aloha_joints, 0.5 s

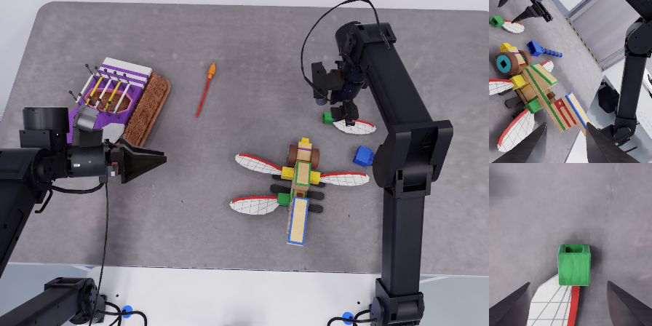R joints 8 138 130 -80 -4 -84, 466 -225 53, -2 7 -100, 100 3 -2, 49. L joints -1 67 52 -40 71 6, 244 143 238, 19 -95 -26, -60 -32 73, 25. Camera -12 -14 824, 39 1 -92, 3 -100 0
[-0.019, 1.176, 0.904, -0.699, 1.247, 0.103, 0.28, 0.133, 2.407, 2.261, -1.403, -0.074, -1.464, 0.56]

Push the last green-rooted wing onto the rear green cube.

[-0.017, 1.171, 0.908, -0.691, 1.267, 0.102, 0.28, 0.140, 2.399, 2.129, -1.243, -0.060, -1.452, 0.57]
